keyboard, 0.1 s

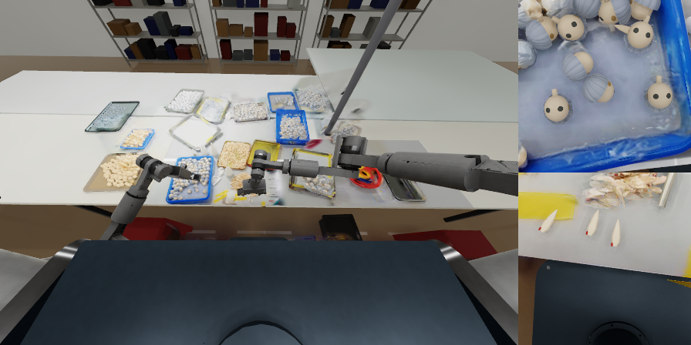R -38 724 329, -11 97 22, 99 9 11, 76. L -364 684 403, 3 94 35, 99 2 -12, 78. Base. Head 0 57. Camera 814, 1 84 54, 100 -1 0

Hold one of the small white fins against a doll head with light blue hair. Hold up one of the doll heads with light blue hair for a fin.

R> a1 f4 w1 k1 e2 x7 L> f3 s2 k1 e4 j1 x4
